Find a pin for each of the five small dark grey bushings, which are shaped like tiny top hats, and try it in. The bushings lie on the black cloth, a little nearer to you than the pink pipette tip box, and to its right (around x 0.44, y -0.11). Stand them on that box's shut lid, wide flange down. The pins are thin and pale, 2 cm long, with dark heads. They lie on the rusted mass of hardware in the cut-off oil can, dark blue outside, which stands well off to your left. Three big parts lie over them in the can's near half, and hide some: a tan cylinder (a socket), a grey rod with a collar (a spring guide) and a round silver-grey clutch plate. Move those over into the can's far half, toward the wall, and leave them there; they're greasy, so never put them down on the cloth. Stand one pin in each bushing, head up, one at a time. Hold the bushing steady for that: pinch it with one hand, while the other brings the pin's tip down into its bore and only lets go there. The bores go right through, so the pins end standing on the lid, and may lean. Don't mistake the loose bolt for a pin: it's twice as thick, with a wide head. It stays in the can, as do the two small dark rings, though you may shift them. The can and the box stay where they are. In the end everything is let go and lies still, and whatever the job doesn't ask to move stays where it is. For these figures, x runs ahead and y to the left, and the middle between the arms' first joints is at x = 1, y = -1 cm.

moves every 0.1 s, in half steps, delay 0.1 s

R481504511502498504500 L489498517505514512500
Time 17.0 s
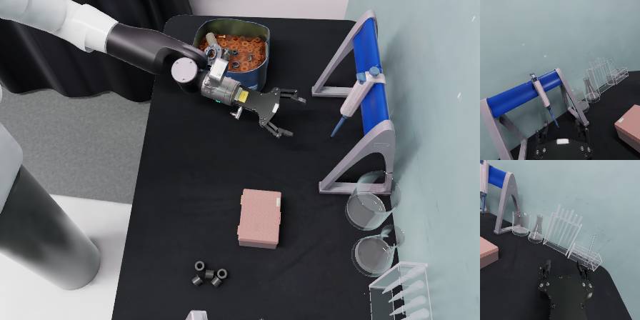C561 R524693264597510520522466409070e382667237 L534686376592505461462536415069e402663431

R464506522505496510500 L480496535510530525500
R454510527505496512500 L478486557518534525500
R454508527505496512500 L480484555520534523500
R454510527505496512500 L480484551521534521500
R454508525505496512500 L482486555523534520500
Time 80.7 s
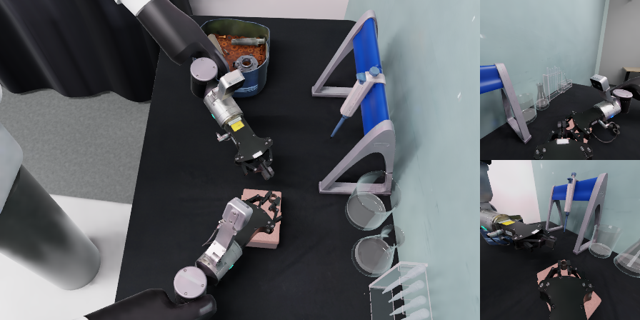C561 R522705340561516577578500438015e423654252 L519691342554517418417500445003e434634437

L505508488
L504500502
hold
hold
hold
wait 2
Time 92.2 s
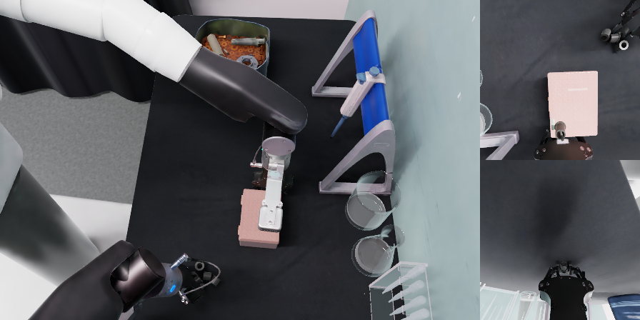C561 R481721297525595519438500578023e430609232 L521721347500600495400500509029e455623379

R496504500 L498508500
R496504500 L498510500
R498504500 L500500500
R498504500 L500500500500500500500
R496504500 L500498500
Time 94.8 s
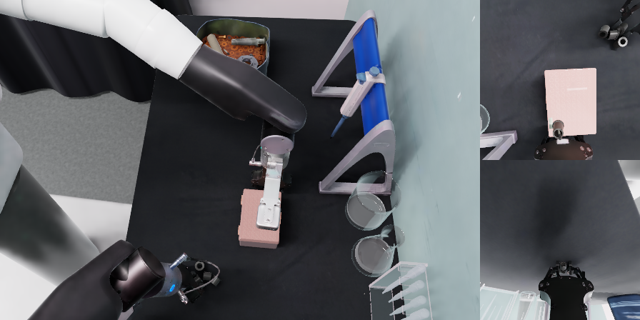C561 R481721297524595519438500578023e430609232 L520721349499600496400500510020e455622382

R498500498500498502477 L485490539500474500500
R500502498500498502477 L483490539498466500500
R502502498498500500485 L482492535498458500500
R500502500498500500485 L484494531498452500500
R498490502500500500485 L484496525498448500500
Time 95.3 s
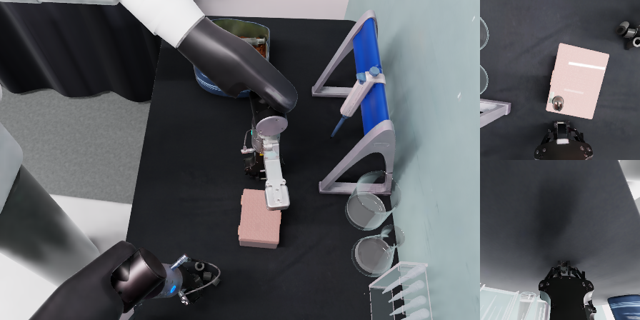C561 R481721297524595519438500578015e430609232 L516720359501600496402500480020e457617397

R498480502 L484498525498446500500
R502464500 L482500525498444500500
R504452500 L482500523498444502500
R504466500 L483502519498452502500
R504486500 L485504515498458502500
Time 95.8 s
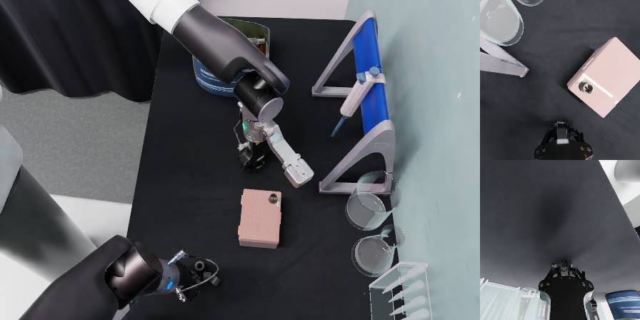C561 R480714297523595519438500578016e429606231 L512719365503600498423501437020e454621409

L487506507498476502500
L498506506500494500500
L500504500
Le508476497
L502502502500500498514e508476497
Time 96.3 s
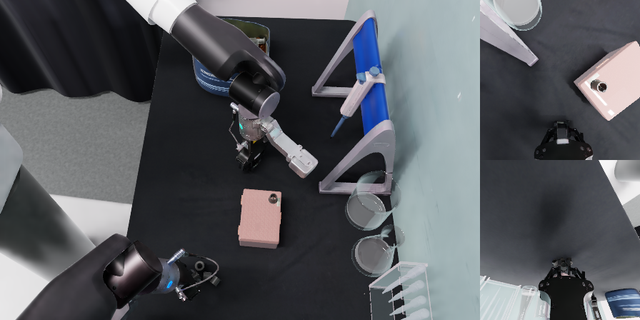C561 R481714297524595519438500578016e429605230 L510721366503600496433499426020e452624411

L503500508504500498510
L502498504502500500506
hold
hold
hold
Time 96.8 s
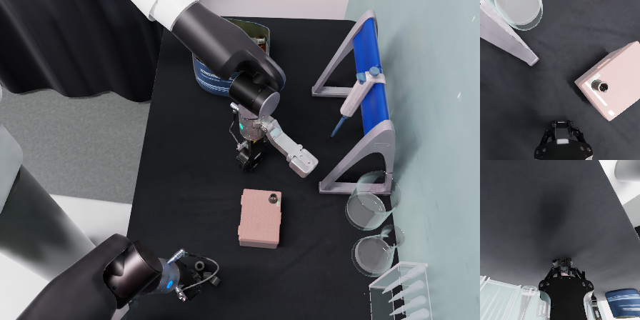C561 R481714297524595519438500578016e429605231 L511721366503600497433500426029e453621411

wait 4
R504494500496522506490 L500482500500516500500
R506490502491546511490 L500462500500530498500
R507486513493552514490 L506460498498544498500
R507488515495552516490 L506474498498554498500e511436487
R509488511495552516490 L504484502500558498494
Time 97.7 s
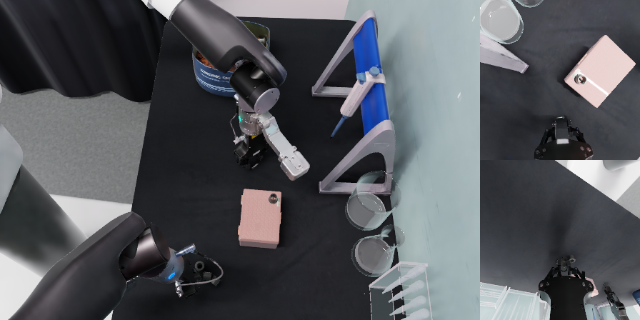C561 R481711297519598507465500594015e432606235 L510716366502600495417499444029e455614411

R509488511497552516490 L504484502502558498494
R509488511499552516490 L504486500500558498492
R511488509499554516490 L502488496500558498495
R511488509501554516490 L500488498500558500495
R509488511503554516490 L500488496498558500500e500498500
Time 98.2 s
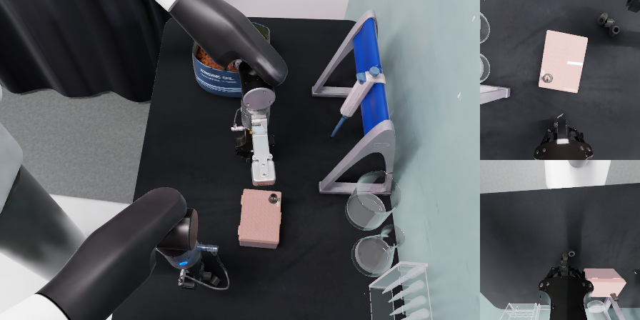C561 R483708298505600499514500599015e437606242 L511713366500600494400500494020e456605407

R509490511505554514490 L504488498498558500495e500504504
R511490511507554515490 L500490494496556502500
R511490509509554517490 L500492494498556500495
R513490511511554517490e505496510 L500490496500558500500
R513492513515552515490e504494506 L502488496500558500500e500506498
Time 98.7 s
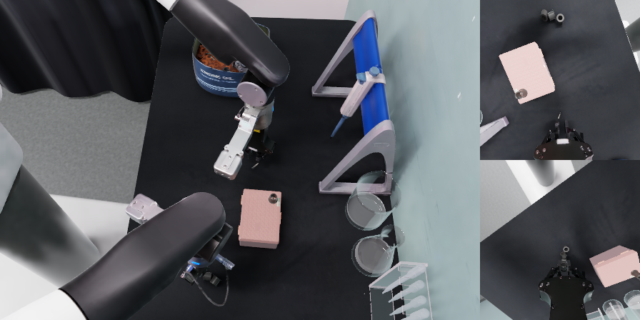C561 R484704301490599507559500580015e438608245 L511711366497600494411500545014e456604406

R519490509515550513490 L504488496498558500500e500510498
R521490509517552513490 L499494492496532502500
R519492511519552515490 L500498496498508500500
R521494515523550514490 L498500496
R525494516525548512490 L498500496
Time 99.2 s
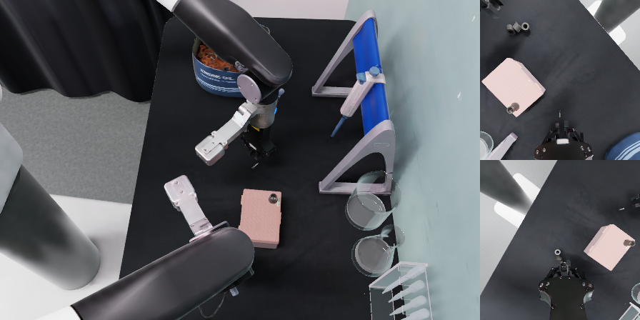C561 R488701305485595529589500546015e437610243 L511710366495600495429500570013e457605406

R525494518527548510490e486516475
R527496518530548508490e482518473
R529498516532546504490
R531498520534544502490
R530498526536542502490
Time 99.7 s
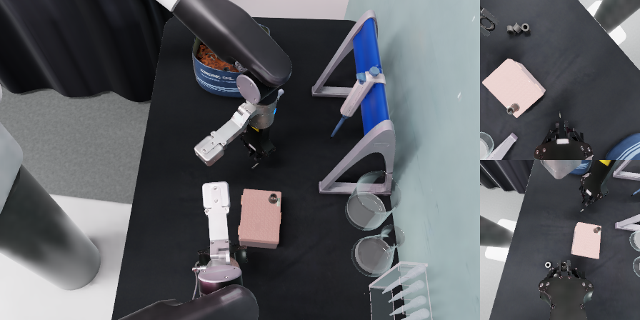C561 R496698311497582558600499506016e433616237 L511710366495600495429500570013e456605406

R534500528538542501490
R536502529540540495490
R536504531543538493490
R536504531543538491490
R536504533541538487490
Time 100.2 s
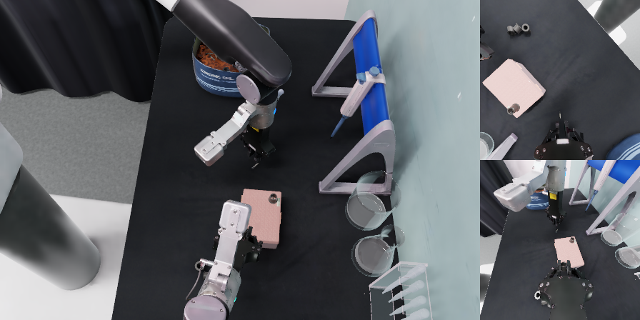C561 R507696319526555579595499470016e426628232 L511710366495600495429500570013e456605406

R536504533539536485490
R534506534537536485490
R532516534531532484490
R526524534525524486490e491568545
R520542529513514493490
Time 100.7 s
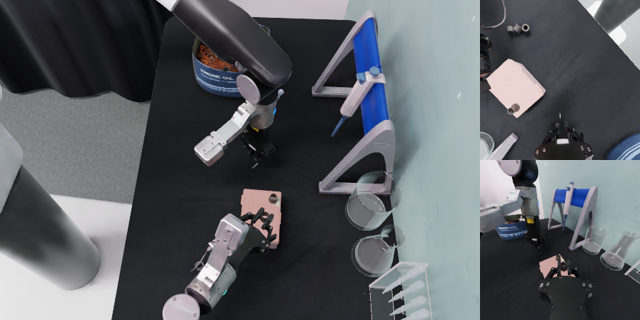C561 R518695326557522579581499442016e421642236 L511710366495600495429500570013e456605406

R516552527506506500490
R509540517
R501524508
R500516502
R498514504
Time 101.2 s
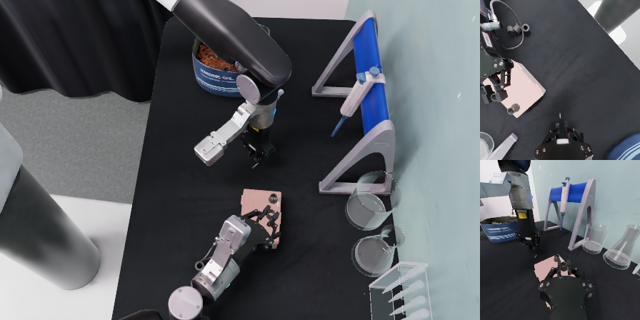C561 R521703330561517577578500438016e422650244 L511710366495600495429501570013e456605406

R498510504
R498510504
R498508504
R496506504
R496504502
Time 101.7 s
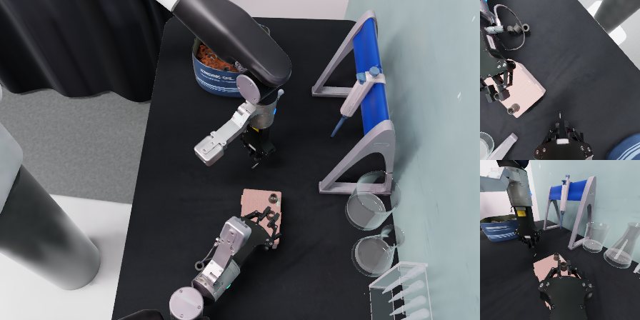C561 R521704330561517577578500438016e422650245 L511710366495600495429501570013e456605406

R498504502
R498504502
R498504502
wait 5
R500504500
R500506500
R500510500
R500500500
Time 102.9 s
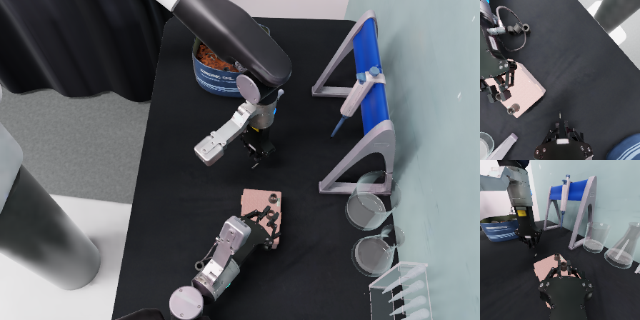C561 R521704331561517577579500438016e422651246 L511710366495600495429501570013e456605406

R500500500
hold
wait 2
L500506498
L498512496
L498514496
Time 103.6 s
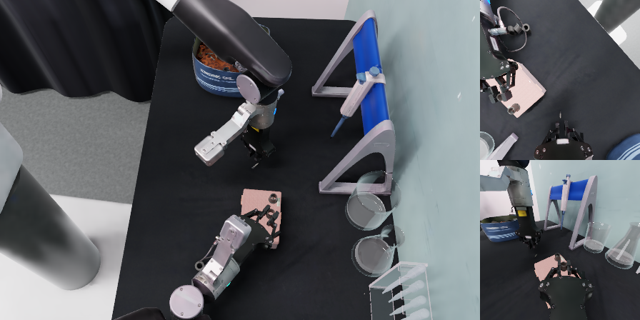C561 R521704331561517577579501438016e422651246 L511710366496600494429501570013e457605406

L496516496
L496516496
L494516496
L496516496
L496516496
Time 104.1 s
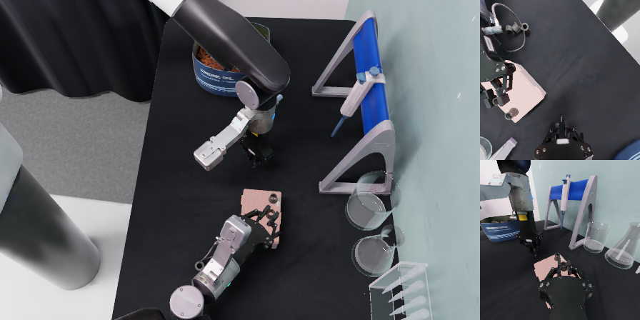C561 R521704331561517577579501438016e422651246 L511713364496600494429501570013e457607405

L496516498
L496516498
L496518498502498502500
L494516498
L494516500e498518500
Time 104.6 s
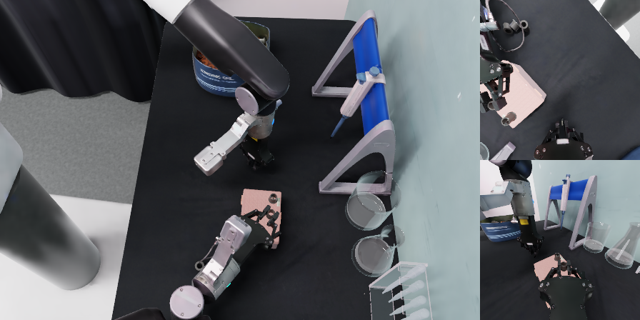C561 R521704331561517577579501438016e422651246 L511716363496600494429501570013e457609403

L496518500e498520502
L496516500
L496514502
L498512500
L498512500
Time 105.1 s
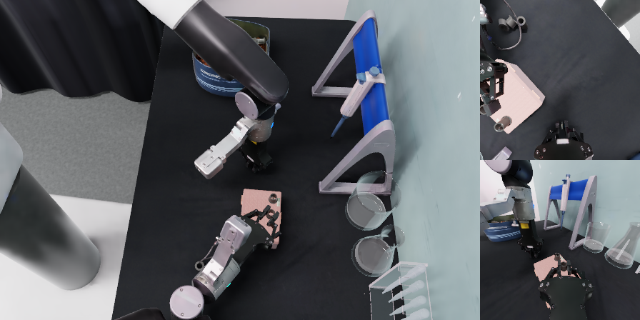C561 R521704331561517577579500438016e422651246 L510718363495600495428500570013e457612403

L498512500
L498512500
L498512500
L498510500
L498510500
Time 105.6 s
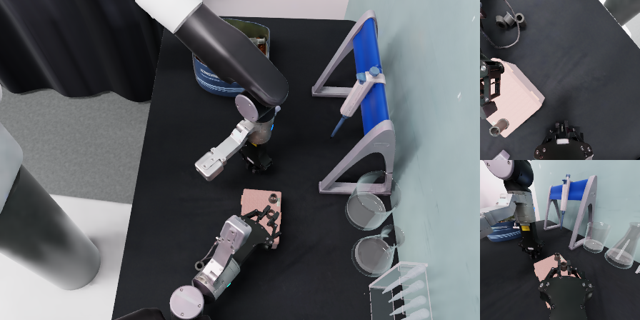C561 R521704331561517577579500438016e422651246 L510720363495600495428500570013e457613402

L496510500
L496510500
L498510500
L498510502
L496512502
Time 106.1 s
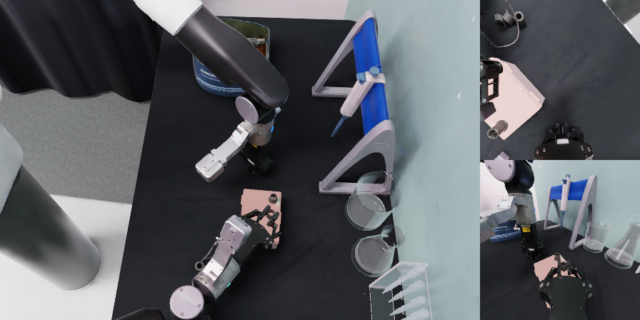C561 R521704331561517577579500438016e422651246 L511721363495600495428500570013e457614402

L500500500
hold
hold
hold
hold
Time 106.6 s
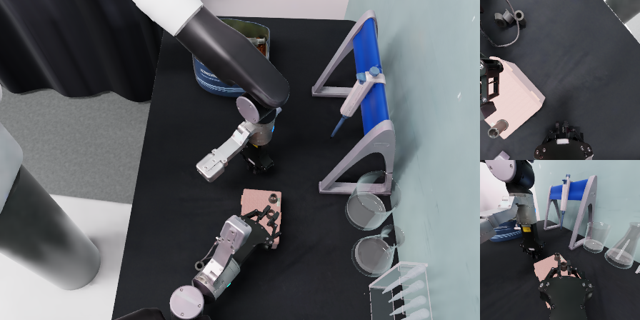C561 R521704331561517577579500438016e422651246 L511721363495600495428500570013e457614402

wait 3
L498500500
L498500498
L498502498
L498504498
L498504498498500498488
L498506498498500498488
L498504502500500500495
L500502504
L500486504
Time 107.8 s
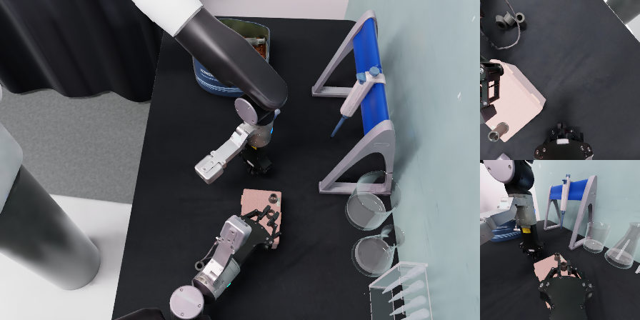C561 R521704331561517577579500438016e422651246 L510722362496600494428501570003e457614402

L498470502
L504444502
L506426500
L508448499
L506478496
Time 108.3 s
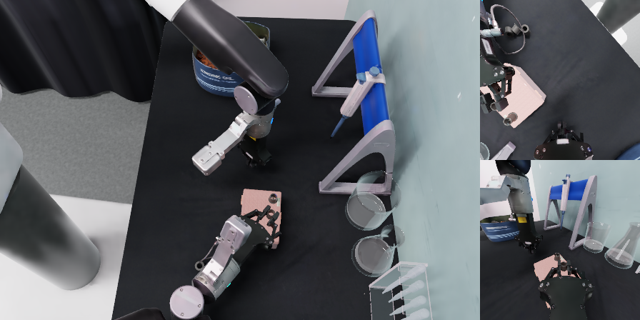C561 R521704331561517577579500438016e422651246 L510712363495600495428500570003e457608405

hold
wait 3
L502456494494484506498
L503416488485466513498
L513396481477456512498
L513402479475452512498
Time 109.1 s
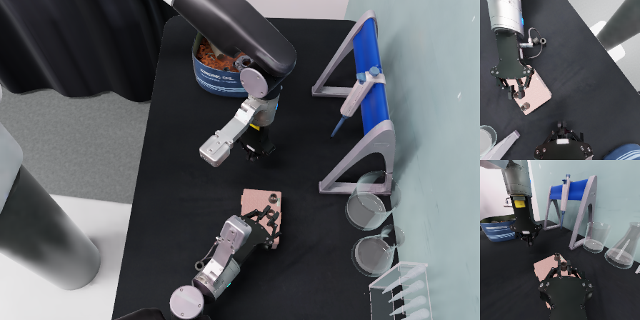C561 R521704331561517577579500438016e422651246 L510701361490599486418500558003e456604409

L512420475471454514498
L512436473467456512498
L512456473465458510498
L510470469461460509498e483508543
L508486466457462507498e481520547
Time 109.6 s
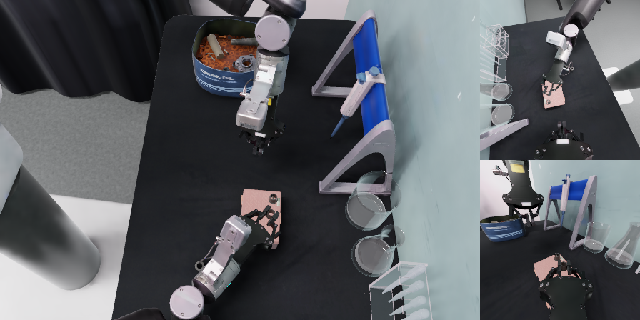C561 R521704331561517577579500438016e422651246 L512684353491589454402501521003e452602419

L508498472460464505498
L504506468458464503498
L504510464456466501498
L502516464454466497498
L504518464454466495498
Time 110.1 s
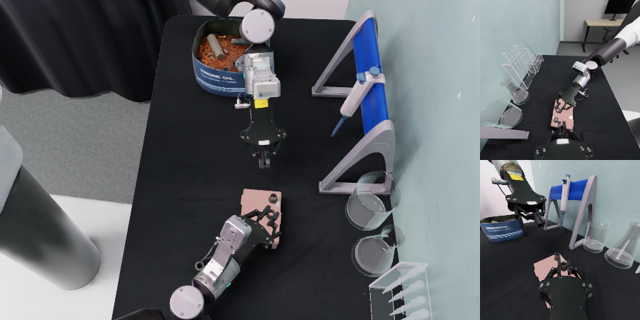C561 R521704331561517577579500438016e422651246 L516682343510564424401502488003e446611430

L500522464454468493498
L500524466455468489498
L496538468457466487498
L494550470459466487498
L494554466472478492498e486582467
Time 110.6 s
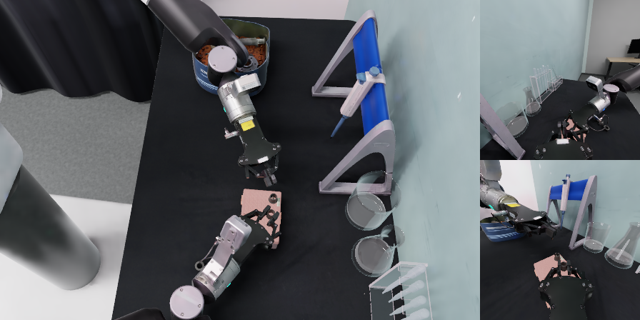C561 R521704331561517577579500438016e422651246 L519686335542526413410502457003e440627434

L502552466484488497498e497566458
L509524481492494497498
L503512492
hold
hold
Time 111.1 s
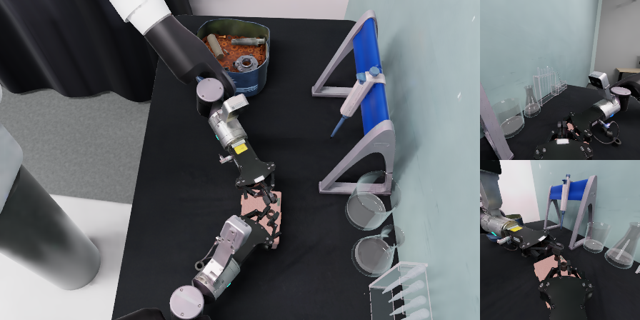C561 R521704331561517577579500438016e422651246 L519693329549515414413500450003e438638428

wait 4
L502504496
L505508492
L503508492
L501508490
L503508490
L503506492
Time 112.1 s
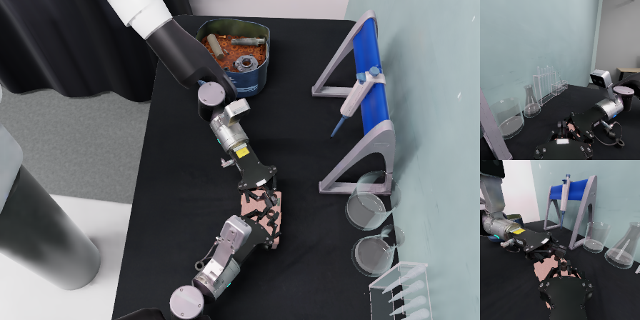C561 R521704331561517577579500438016e422651246 L520695328550515415414500450003e439639426

L502508496
L500512496
L500510496
L498510498
L500510500
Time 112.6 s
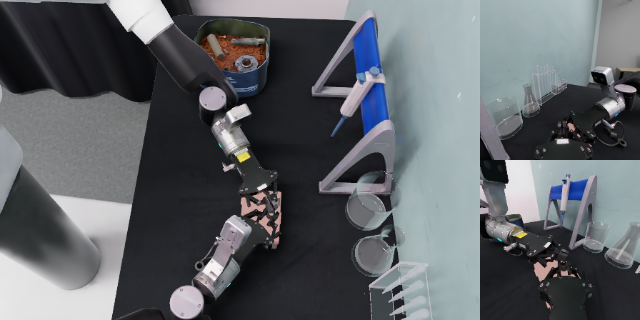C561 R521704331561517577579500438016e422651246 L521697327550515415413501450003e440640424

L498512500
L498512500
L498510500
L498510500
L498506500
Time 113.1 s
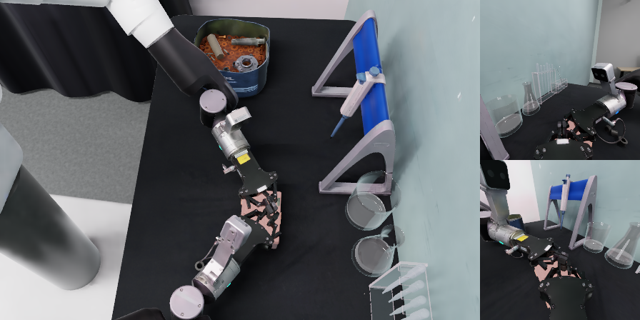C561 R521704331561517577579500438016e422651246 L521699327550515415413501450003e440641423

L498504500
hold
hold
L498502500500500500514
L498502500500500500508
L500502500500500502505
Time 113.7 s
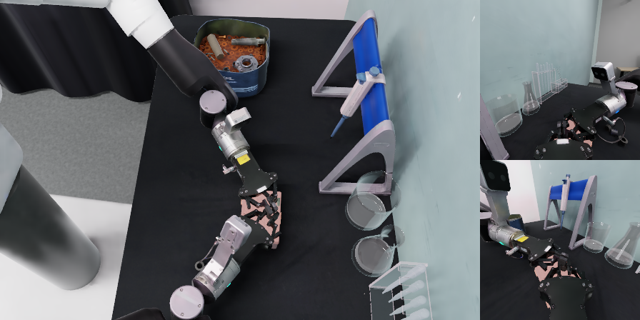C561 R521704331561517577579500438016e422651246 L520700327550515415414501450008e439642423

hold
hold
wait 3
R500500500500500498514 L493476516
L486452529502500500500
R500500502502500500507 L485442567514500505500
